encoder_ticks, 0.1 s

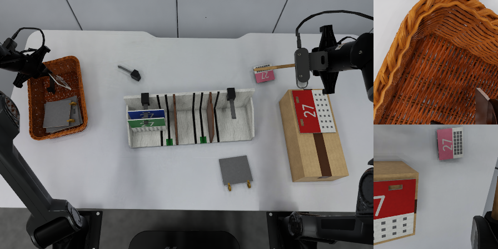R joints -8 89 -80 6 54 -108, 405 -331 286, 49 5 -87, 86 12 50, 16. L joints 26 137 -110 -23 54 -7, 499 478 93, 34 -18 -93, 67 -65 37, 4. Camera -5 3 877, 37 -1 -93, 0 -100 1
1959,3060,1141,2118,2661,814,16,2349,3603,792,1782,2666,1967,4

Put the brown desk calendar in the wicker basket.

1959,3060,1141,2118,2661,814,0,2350,3607,795,1764,2630,1974,0
